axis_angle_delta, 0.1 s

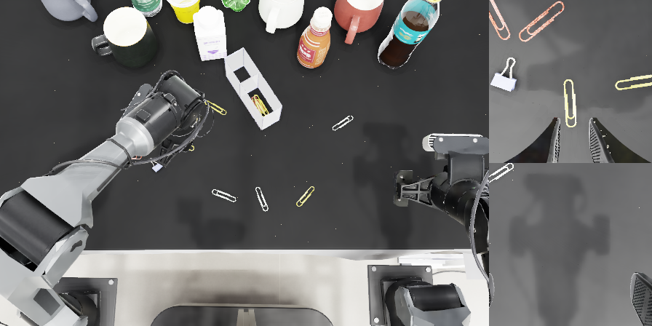R 197 -311 151, 41 -2 -91, -3 -100 1, 98. L 312 106 53, 7 9 -99, 89 -46 2, 20. Camera 54 -5 893, 24 -1 -97, -3 -100 0

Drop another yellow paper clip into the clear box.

right position: 0.0 0.0 0.0; gripper: 9.8
left position: -0.2 0.5 -0.7; rotation: 0.07 0.25 0.97 2.3
